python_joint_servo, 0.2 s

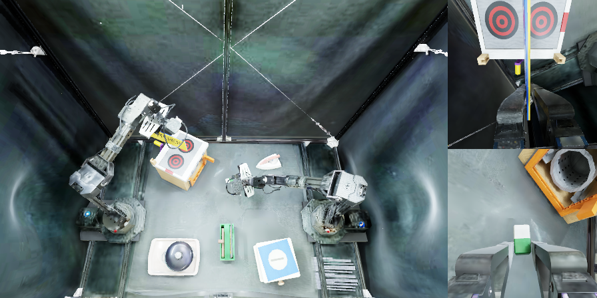R joints -25 6 36 -123 -5 74, 181 -41 80, 23 66 -71, 83 26 50, 20. L joints 56 3 -21 1 107 80, 306 278 315, 0 1 -100, -91 41 0, 4. Camera -219 12 1231, 44 -1 -90, 1 -100 1
right.servo_j([-0.436, 0.106, 0.627, -2.143, -0.086, 1.288])
right.gripper.move(0.020)
left.servo_j([0.980, 0.059, -0.369, 0.010, 1.875, 1.388])
left.gripper.move(0.004)

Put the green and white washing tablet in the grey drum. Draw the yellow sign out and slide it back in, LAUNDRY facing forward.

right.servo_j([-0.390, 0.166, 0.568, -2.081, 0.020, 1.316])
right.gripper.move(0.000)
left.servo_j([0.984, 0.065, -0.388, -0.006, 1.878, 1.502])
left.gripper.move(0.000)
